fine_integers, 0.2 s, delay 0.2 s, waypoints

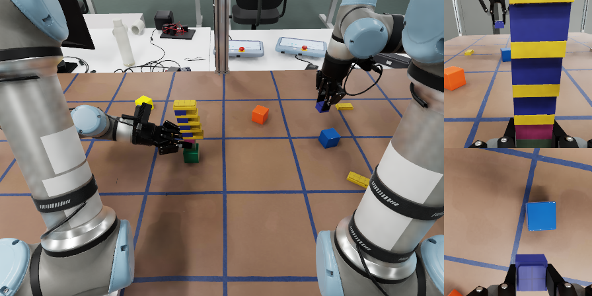R 542 -324 160, -1 1 -100, -98 -22 1, 32. L 459 110 80, 1 -96 -26, -100 -1 -1, 32. Camera -138 6 668, 69 0 -72, -1 -100 -1
54185,-32405,16002,24527,-19626,-142,3150,45895,11009,8007,14075,-14019,10804,3209

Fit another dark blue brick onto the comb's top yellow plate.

51104,-16127,21127,23562,-20745,-51,0,45925,11005,8026,14168,-13975,10813,24
